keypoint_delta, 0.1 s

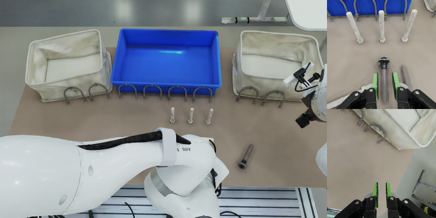R 416 663 360, 24 89 39, 79 -41 45, 16. L 79 802 302, 4 64 76, 100 0 -5, 28. Camera 853, -2 87 49, 100 2 0

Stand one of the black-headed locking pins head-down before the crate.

R500500500497502497504498502 L499501494496499502505498501
